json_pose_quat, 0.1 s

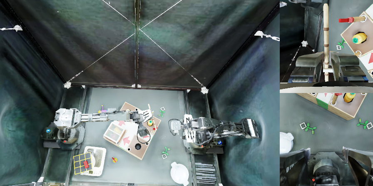R -3 -291 284, 2 23 -97, 100 0 2, 59. L 87 -112 276, 21 -66 -72, -19 69 -70, 6. Camera -220 -21 1244, 43 -1 -90, 3 -100 3
{"right": {"position": [-0.003, -0.291, 0.284], "rotation": [0.074, -0.702, -0.703, -0.087], "gripper": 0.059}, "left": {"position": [0.087, -0.112, 0.276], "rotation": [0.061, -0.128, 0.918, -0.371], "gripper": 0.006}}

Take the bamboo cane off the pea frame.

{"right": {"rotation": [0.075, -0.702, -0.703, -0.087], "gripper": 0.060}, "left": {"position": [0.024, -0.106, 0.329], "rotation": [0.007, 0.002, 0.922, -0.388], "gripper": 0.000}}
